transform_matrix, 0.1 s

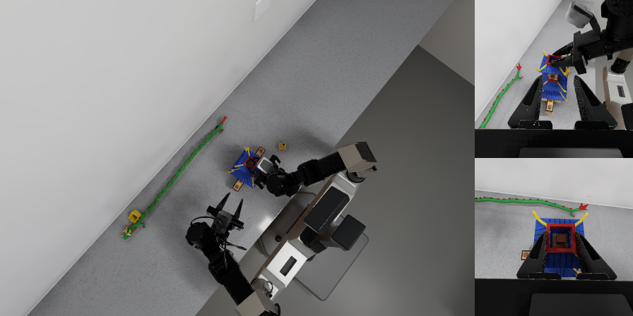R 357 -8 277, 86 11 -50, 12 -99 0, 41. L 318 133 365, 26 -93 -26, -96 -27 1, 45. Camera 294 142 1303, 11 -12 -99, -75 -67 0
right matrix: 0.496 0.124 0.859 0.357 0.059 -0.992 0.110 -0.008 0.866 -0.004 -0.500 0.277; gripper: 0.041
left matrix: 0.075 -0.964 0.255 0.318 -0.247 -0.266 -0.932 0.133 0.966 0.007 -0.258 0.365; gripper: 0.045

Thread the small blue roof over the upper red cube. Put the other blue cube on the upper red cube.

right matrix: 0.493 0.141 0.859 0.357 0.066 -0.990 0.125 -0.008 0.868 -0.005 -0.497 0.264; gripper: 0.000
